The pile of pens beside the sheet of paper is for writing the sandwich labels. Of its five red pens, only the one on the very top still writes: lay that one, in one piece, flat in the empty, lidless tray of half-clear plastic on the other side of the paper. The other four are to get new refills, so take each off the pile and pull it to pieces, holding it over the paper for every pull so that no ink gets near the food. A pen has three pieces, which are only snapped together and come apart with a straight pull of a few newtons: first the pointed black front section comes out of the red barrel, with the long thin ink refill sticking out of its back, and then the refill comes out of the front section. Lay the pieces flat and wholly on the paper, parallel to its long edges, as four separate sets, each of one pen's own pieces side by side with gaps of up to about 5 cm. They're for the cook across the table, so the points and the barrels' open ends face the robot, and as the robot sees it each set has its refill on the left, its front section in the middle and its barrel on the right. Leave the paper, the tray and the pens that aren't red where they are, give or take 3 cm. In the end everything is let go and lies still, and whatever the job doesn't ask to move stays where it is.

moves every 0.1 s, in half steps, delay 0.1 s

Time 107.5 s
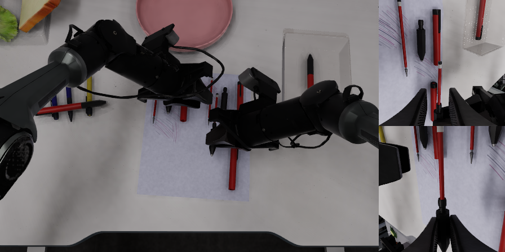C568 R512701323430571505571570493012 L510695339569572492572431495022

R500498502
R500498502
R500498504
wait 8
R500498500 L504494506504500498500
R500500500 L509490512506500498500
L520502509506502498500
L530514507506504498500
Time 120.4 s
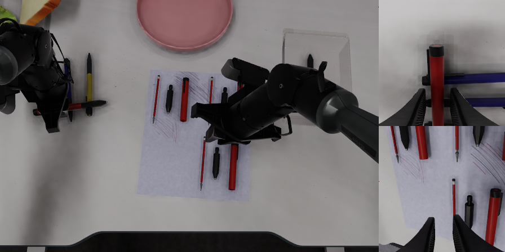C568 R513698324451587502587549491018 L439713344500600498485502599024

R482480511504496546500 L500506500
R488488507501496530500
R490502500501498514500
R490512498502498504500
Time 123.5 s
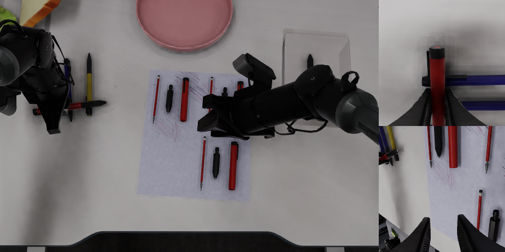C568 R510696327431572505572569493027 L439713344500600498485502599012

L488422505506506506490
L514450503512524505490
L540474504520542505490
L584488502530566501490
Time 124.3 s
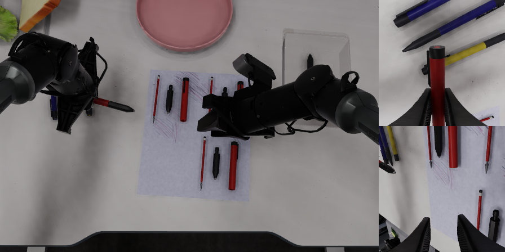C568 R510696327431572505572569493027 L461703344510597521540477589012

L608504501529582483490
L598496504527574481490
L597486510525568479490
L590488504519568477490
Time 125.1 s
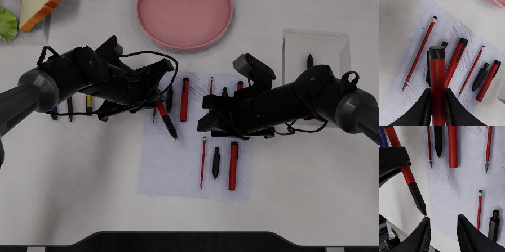C568 R510696327431572505572569493027 L490702344551584517578446531012

L609482481508582464490
L583484482505564472490
L557486485501544480490
L530500491500522490490
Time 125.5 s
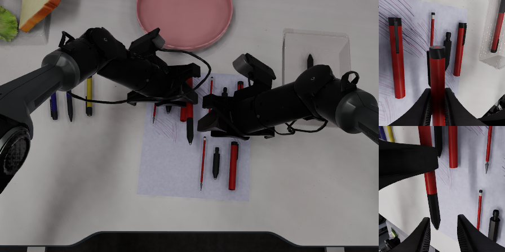C568 R510696327431572505572569493027 L505701342568574496574432499012

L512512497502508498490
L504510500
L504504500
L504502500
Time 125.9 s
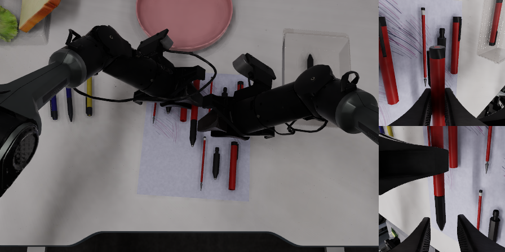C568 R510696327431572505572569493027 L507702342569572493572431496012

L504502500
L504500500
L504502498
L504500498
L504500498
L504500498
L504500500
L504500500
L504500500
L504500500
L504500500
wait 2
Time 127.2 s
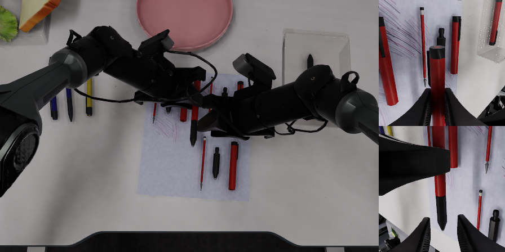C568 R510696327431572505572569493027 L507703342569572493572431495012

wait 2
R494494508502500502500
R491490516504502502500
R479502515
R471518513
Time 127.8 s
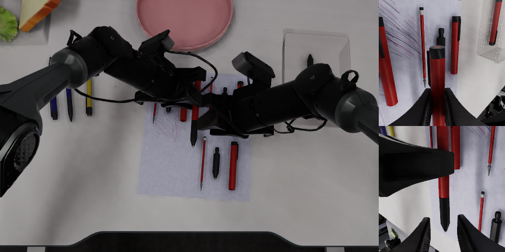C568 R509695327430572506571570494027 L508703342569572493572431495012

R468528509
R470530509502500502500
R478522507
R484516507
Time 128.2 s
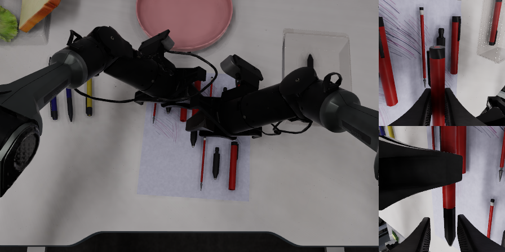C568 R504699328430571506571570494027 L508703342569572493572431495012

R494514500500500498500
R500518494498500496500
R502514494
R502512496
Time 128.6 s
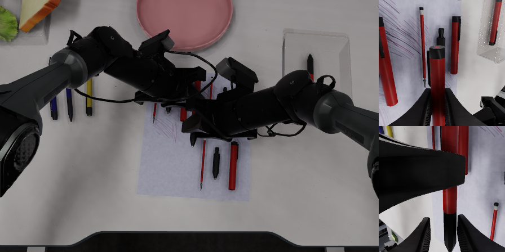C568 R503701328430571506571570494027 L508703342569572493572431495012

R504512496
R504510496
R504510496
R504510498
R504510498
R504510498
R504510498
R504510498
R504510498
R502508498
R502506498
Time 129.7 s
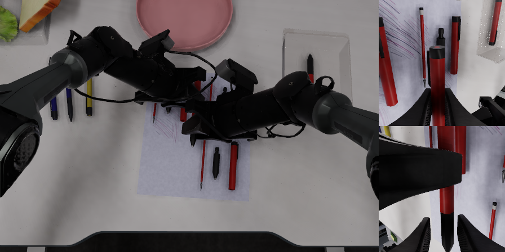C568 R503702327431572506571570494027 L508703342569572493572431495012

hold
hold
R500500500500500500473
R500500500500498500473
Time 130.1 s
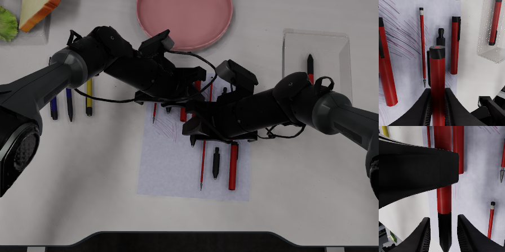C568 R503702327431572506572569493020 L508703342569572493572431495012

R500500500500498500487
R498498500500498502488
R498498500500498502488
R498498500500498502488
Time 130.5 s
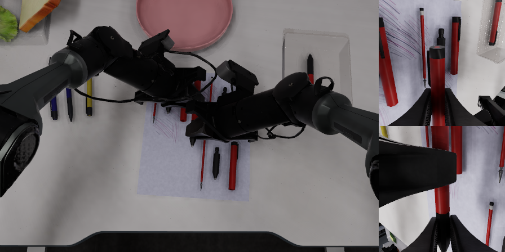C568 R503703327431572506572569493012 L508703342569572493572431495012

R497500476494490502490 L493478524508494498490
R494502454490482502490 L486454551516488493490
R491502442488478503490 L485454561518484495490
R487504435486476503490 L483452565520482495490
R489508430484476501490 L483450569520480493490
R491510432484478501490 L485452563518482493490
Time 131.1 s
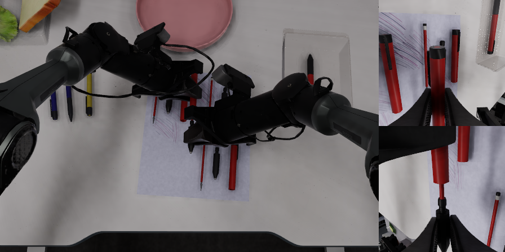C568 R502702323430571500571570497011 L506702347569572499572431495012

R493512432482480501490 L487460559516484495490
R493516428480480501490 L489466559514484495490
R492506446486490501490 L492476538508490498490
R490496462492496502490 L493484520502498498490
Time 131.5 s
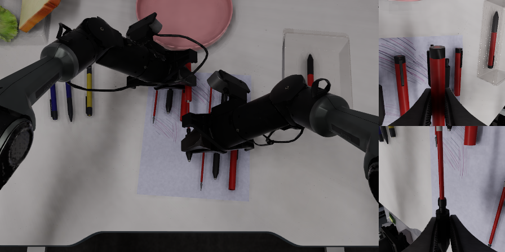C568 R501702317430571492571571499011 L504700354569572508572431495012

R497490480502508502490 L510496500492510500490
R502480498512516501490 L521512485484520503490
R504476506518522501490 L523524481478524505490
R506478508522522501490 L519530477474526507490
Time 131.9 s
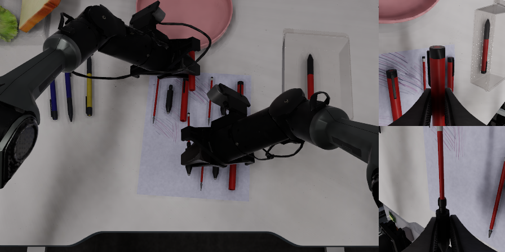C568 R501702314430572497572570495011 L507699356570571501571430494012

R504492506514516499490 L511526485482516505490
R502506502504508500490 L506518492490504500490
R500504502 L500512496
L500506496
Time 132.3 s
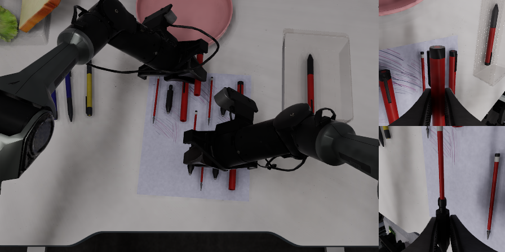C568 R502702314431572505572569493012 L509702355569572493572430495012

L498506496
L498506496
L498508496
L498508496
L498508496
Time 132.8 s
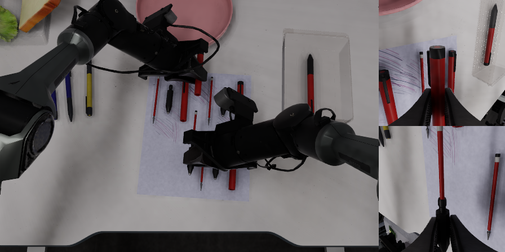C568 R502702314431572506572570493012 L509702355570572493571430495012

L498508496
L498508496
L498506496
L498504498
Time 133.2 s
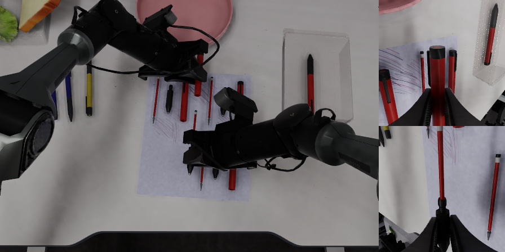C568 R502702314431572506572570494012 L509703355569572492571430495012

hold
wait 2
R516484497502496502490 L490492490504500510490
R534470494504494504490 L479484481507500520490
R578464488504494502490 L471492445510498542490
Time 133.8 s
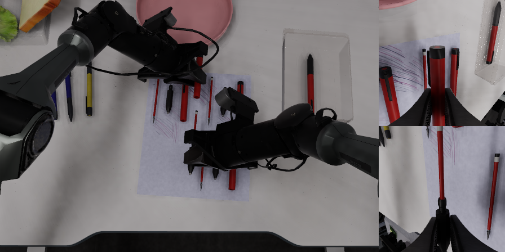C568 R503701314430571505571570493012 L508703353568573492573432495012

R611466485504494500490 L466500417511498558490
R611476485 L461512386511498574490
R595482484 L456520368512498584490
R557488485 L450522372510496584490
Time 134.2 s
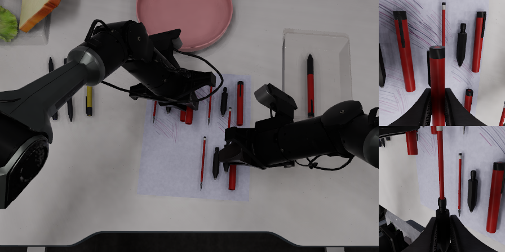C568 R521696313429571506570571494012 L503704334535594495593465491012

R529492487502494498490 L447520382510496578490
R508504496500498498490 L458530424509496556490
R498512502500502498490 L472540455508496538490
R498512502 L489540478503496518490
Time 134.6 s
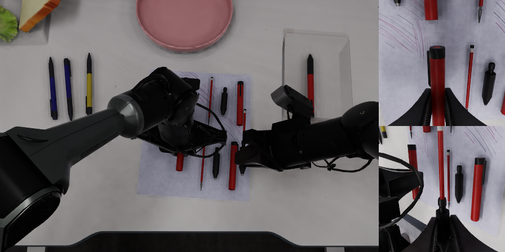C568 R524696312429571505571571495012 L499708319504600499599496490012

R500510504 L497538486498498508490
R500506504 L500530492
R500504504 L498520496
R500504504 L498512500
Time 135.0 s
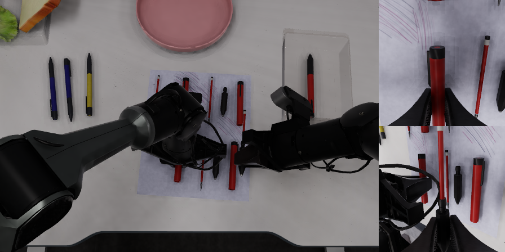C568 R524697312429571505570571494012 L498714316498600498600502491012

R500504502 L498508502
R500504504 L498506502
R500502502 L498504502
R500502502 L496504500
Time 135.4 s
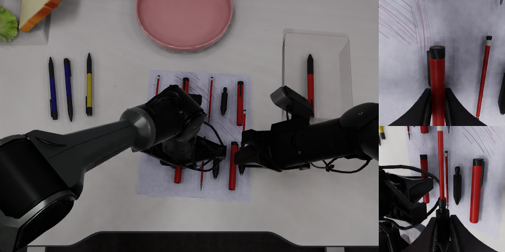C568 R524697312430571505571571494012 L498715316498600498600501490012

L496504500
L498502502
L498502502
hold
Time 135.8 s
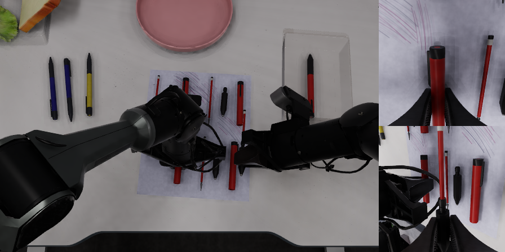C568 R524697312430571505571571494012 L498715316498600498600502490012

L498502502500498502514
L498502502500500502511
L498500502500500502508
hold
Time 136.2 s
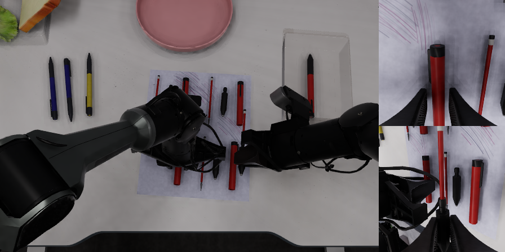C568 R524697312430571506571570494012 L498715316498600498600502490022

hold
L500498504
L497462512502496498500
L493426520504494496500
L504414538505496480500
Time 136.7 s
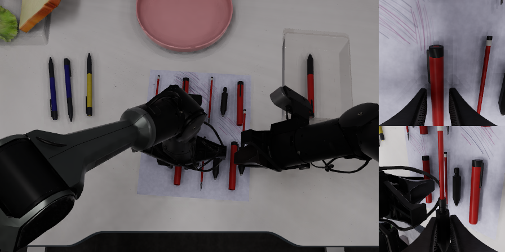C568 R524697312430571506571570494012 L498713316499600498600501491022

L516418551504496464500
R493496514 L529430571501500442500
R485490527502504500490 L538436582499502426500
R464496544 L546444586494504416500
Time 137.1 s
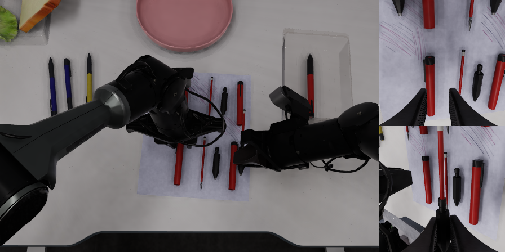C568 R524697313430571506571570494012 L500702324519598497598480493022

R448504554 L548448580490506412500
R443508557 L541456566493506426500
R444508555 L534464552495504440500
R462504540 L521476529496504464500
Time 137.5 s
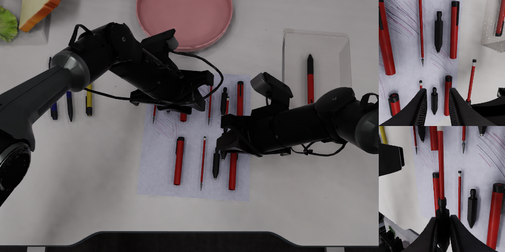C568 R516699320430572506571570494012 L507695338560580494579439495022

R475500527500504502490 L512486509497504480500
R490506508500502500490 L510500498500502492500
R498512494498498500490 L510510494
R500508494 L506510494
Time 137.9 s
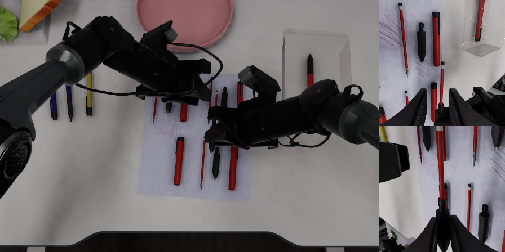C568 R512700323430572506571570492012 L509694340569572492572430495022

R502506496 L504510496
L502506498
hold
hold
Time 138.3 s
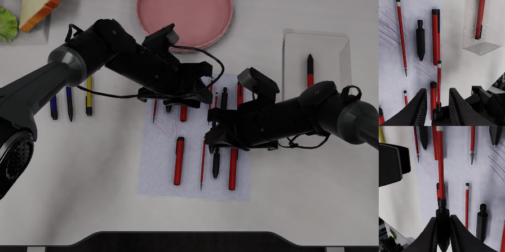C568 R512701323431572506571570492012 L510695339569572492572430495022

hold
hold
hold
hold
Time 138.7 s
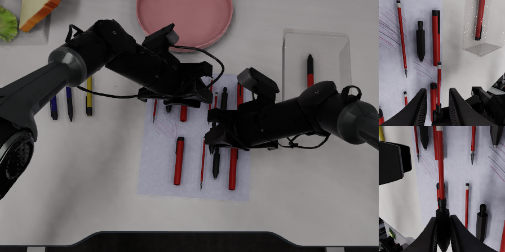C568 R512701323431572506571570493012 L510695340569572492572430495022

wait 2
L504494506502500500500
L509490512506500500500
L519502511
L528512509
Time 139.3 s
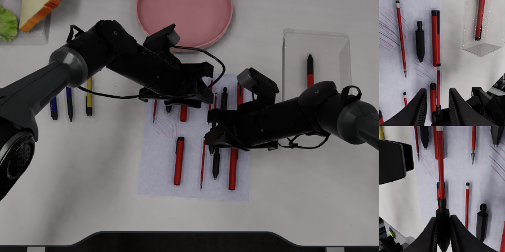C568 R512701323430572505571570493012 L511695340569572492571430494022

L532520505504502500500
L532520505
L526512505
L518504507504502498500
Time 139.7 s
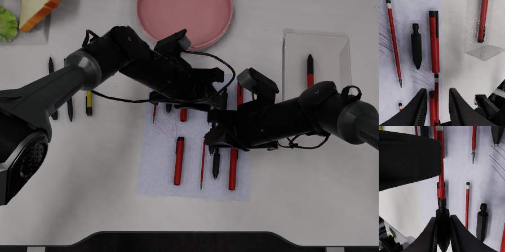C568 R512701323430572505571570493012 L516700339569572492572431493022

L508504502
L502508496500500500500
L500506496
L500504498
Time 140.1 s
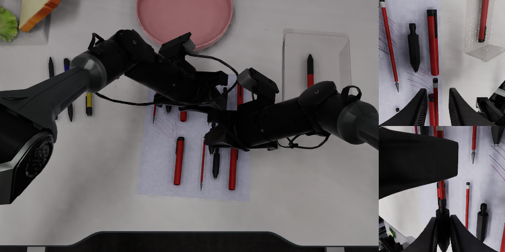C568 R512701323430572505571570493012 L517701339569572492572431492022

hold
hold
hold
hold
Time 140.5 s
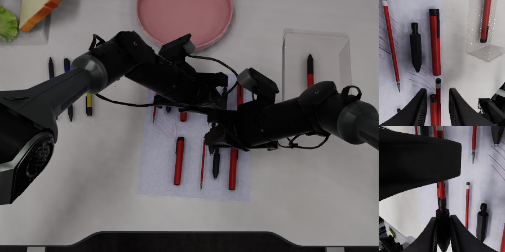C568 R512701323430572505571570493012 L517702339569572492572431493022

hold
L500498500500500500478
L500498500500500500478
L500498500500500500491
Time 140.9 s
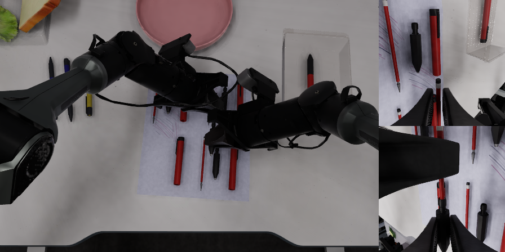C568 R512701323430572505571570493012 L517702339569572492572431493003

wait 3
R495502476496492500490 L493474530510494496498
R492504452490482500490 L487450557518488493498
R491504442488480501490 L487448567520484493498
R489508436486478501490 L485448573522482493498
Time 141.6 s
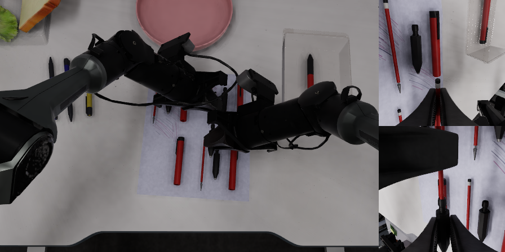C568 R511701321429571502570571494012 L516701340569572494572431493003

R490502454492488500490 L485468557514488497497
R491494468498494500490 L482488545508494502497
R492494466500498500490 L488492543504498502498
R497496472504504498490 L495498530498504502497
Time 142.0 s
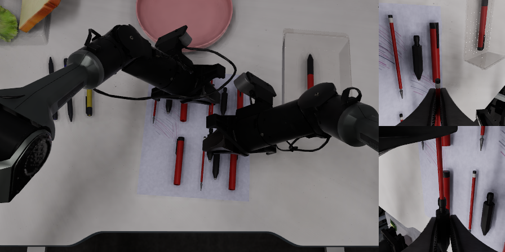C568 R511700318429571500570571495012 L515700344569572497572431493003

R501494486508510498490 L508506510494510502498
R504490500514512497490 L516512489488516505498
R504500504510510498490 L497504486495510512498
R502512502504506496490 L475494489505502518498
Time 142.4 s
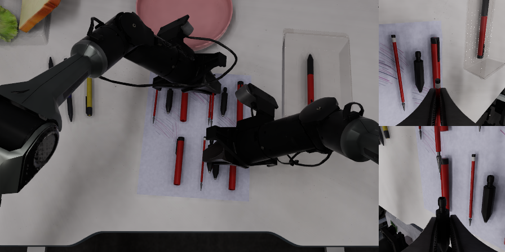C568 R511700314429571504571571493012 L516700348568573494572431492003

R500512504 L439502473510498538498
R500508504 L412508456511496556498
R500506504 L381522431508496578498
R500504504 L360532414506496592498
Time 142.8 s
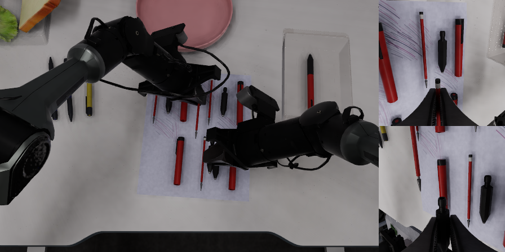C568 R511700314430571505571570492012 L504702339545589495588454491003

R500504504 L366532422506496588498
R500504504 L379528435508496578498
R500504504 L418536462506496552498
R500504504 L449546482505498532498
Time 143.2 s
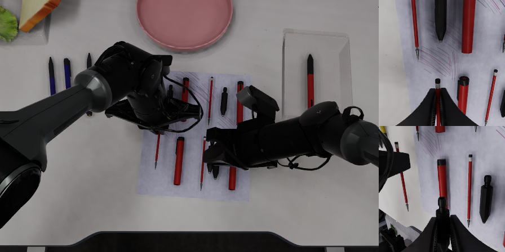C568 R511701314430571505571570492012 L486707328504600499600496491003

R500504504 L482544491503500514498
L500540490500502504498
L504530492
L500522494498502500498
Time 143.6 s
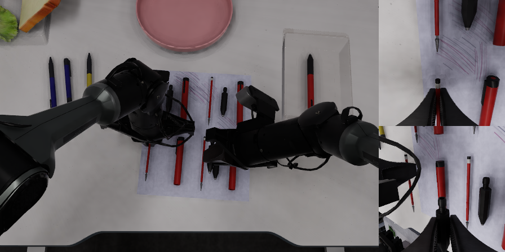C568 R511701314431572506572569493012 L484713326499600499600501491003

L496516496
L496510498
L496508498
L496506498
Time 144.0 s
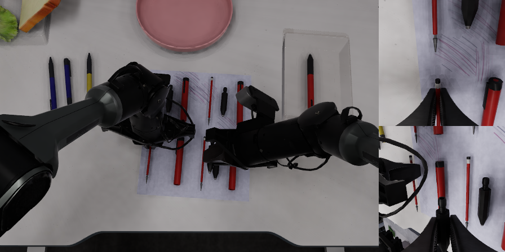C568 R511701315431572506572569493012 L484714326499600499600501491003

L496506498
L496506498
L496506498
L496506498
L498504500
L498504500
L498504500
L498504500
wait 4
L498502500500500502523
L498502500500500502523
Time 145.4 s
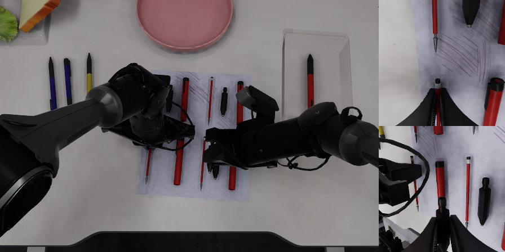C568 R511701315431572506572569493012 L484715325498600498600501491010

L498500500500498500515
hold
hold
hold
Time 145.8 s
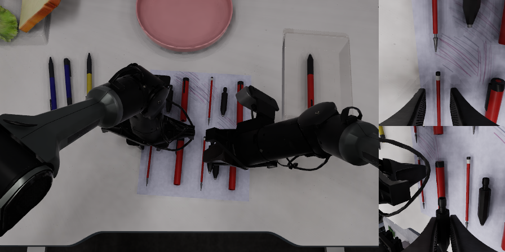C568 R511701315431572506572569493012 L484715325498600498600501491024

hold
L488464511504500502500
L477428521506500504500
L461416526514502503500
L447420528520504501500
R494498506502498492490 L419430532528508501500
